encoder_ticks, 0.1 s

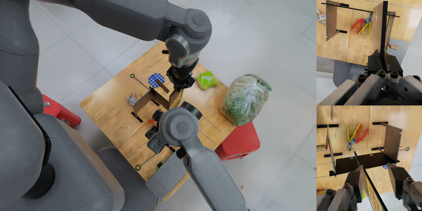R joints 14 43 -35 128 -8 19 -84, 340 -12 392, 16 35 -92, -19 93 32, 37. L joints 106 78 -86 -89 143 22 -74, 440 7 473, 0 0 -100, 21 -98 0, 4. Camera 171 -177 1111, 26 28 -93, 73 -68 0
2212,2538,1651,3508,1961,2269,1089,37,3250,2930,1066,1037,3678,2303,1211,4

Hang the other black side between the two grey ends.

2282,2580,1581,3554,1876,2201,1058,36,3250,2930,1066,1037,3678,2303,1211,0
